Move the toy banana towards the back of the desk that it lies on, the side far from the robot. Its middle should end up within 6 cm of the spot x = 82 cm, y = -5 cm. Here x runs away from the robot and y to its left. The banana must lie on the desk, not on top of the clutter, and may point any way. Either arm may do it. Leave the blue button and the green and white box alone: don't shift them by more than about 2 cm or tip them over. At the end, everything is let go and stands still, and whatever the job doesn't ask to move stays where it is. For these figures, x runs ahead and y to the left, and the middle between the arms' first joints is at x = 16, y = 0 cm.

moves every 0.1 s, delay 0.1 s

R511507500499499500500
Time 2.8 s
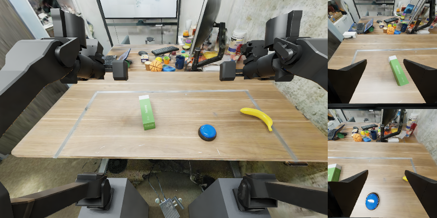C547 R566572359501564577600499500087 L443569358503562578600499497087

R523514500498499499500
R537523499496498499500
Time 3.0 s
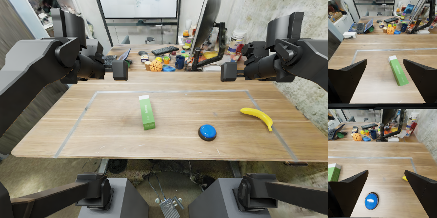C547 R568574359500565576600499501086 L443569358503562578600499497086

R545529499495497498500
R552535499493496498500
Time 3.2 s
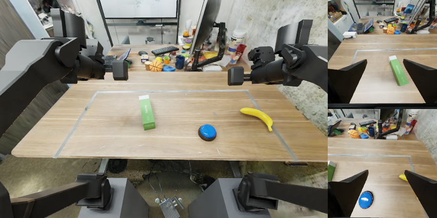C547 R577579359500567574600498502086 L443569358503562578600499497086

R554537499491495497500
R554539498490494497500
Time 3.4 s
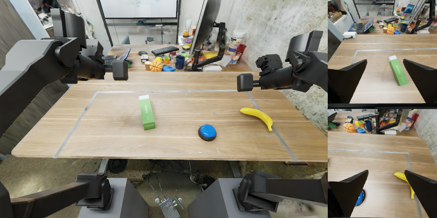C547 R587586359498571570600497505086 L443569358503562578600499497086

R552540498491494497500
R551542499491494497500
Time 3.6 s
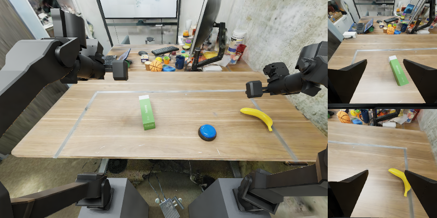C547 R598595358497576565599496510086 L443569358503562578600499497086

R551544499491495497500
R548545499492495497500
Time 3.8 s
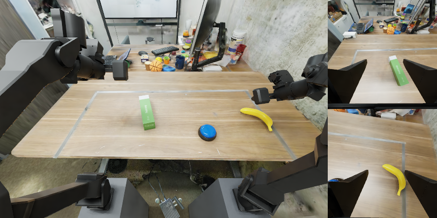C547 R609603358495580560599495514086 L443569358503562578600499497086

R544546499493496497500
R534537500495497498500
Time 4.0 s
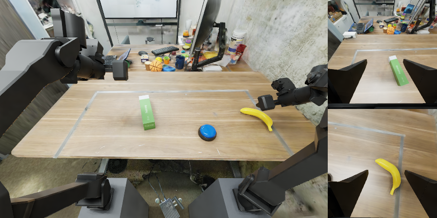C547 R618613357495583555598495518086 L443569358503562578600499497086

R523529500497498499500
R511514500
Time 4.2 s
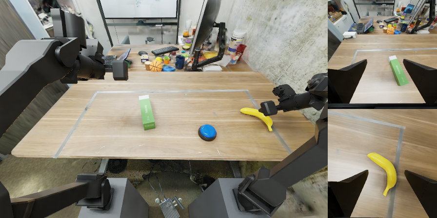C547 R624620357494585553598494520086 L443569358503562578600499497086

R504504500
hold
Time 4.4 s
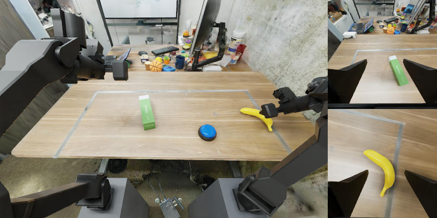C547 R626623356494585552598494520086 L443569358503562578600499497086

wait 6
R503511503
R506521506
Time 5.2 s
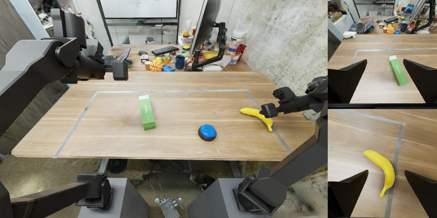C547 R626623357495585552598494520086 L443569358503562578600499497086

R507529507
R507530507
